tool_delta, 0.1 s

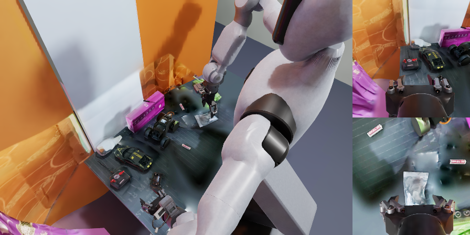R 179 1135 913, 0 100 1, -42 0 91, 89. L -119 1031 398, -55 58 61, 74 0 67, 59. Camera 1203, 0 79 61, 100 0 0

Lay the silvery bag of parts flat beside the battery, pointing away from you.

R501499523500500499492 L500500500500500500501
